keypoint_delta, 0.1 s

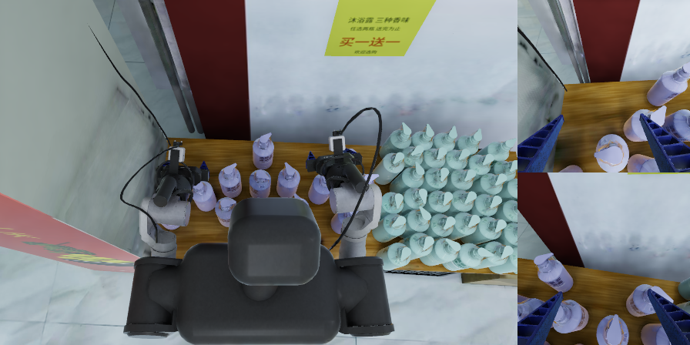R 223 1120 480, -13 60 79, 99 1 15, 103. L -223 1144 451, 7 62 78, 100 -1 -9, 95. Camera 1474, 0 94 34, 100 0 0

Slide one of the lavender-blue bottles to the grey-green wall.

L507521476484506498506504492
